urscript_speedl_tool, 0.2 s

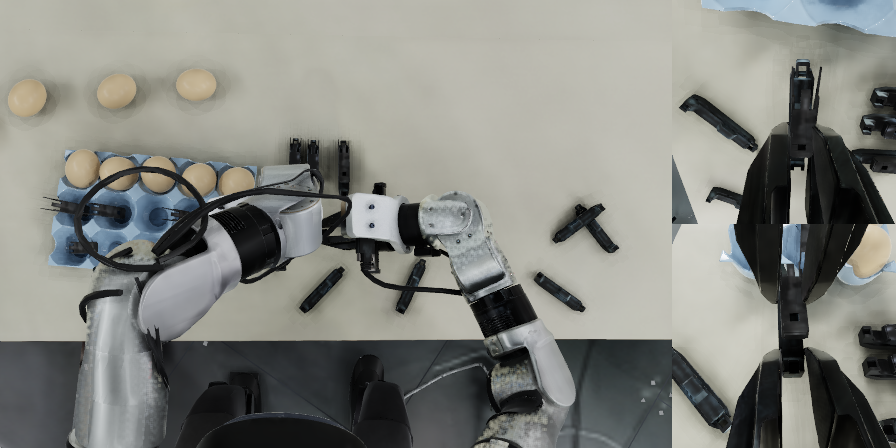R 32 823 130, -86 50 -1, -1 1 100, 13. L -7 802 130, 0 100 -4, -4 4 100, 13. Camera 864, 6 98 17, 100 -6 0

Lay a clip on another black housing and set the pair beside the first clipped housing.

speedl(in_tool([0.000, 0.002, -0.001, 0.00, 0.00, 0.00]), a=5) # right
rq_move(255) # right
speedl(in_tool([-0.001, 0.000, 0.015, 0.00, 0.01, 0.01]), a=5) # left
rq_move(255) # left
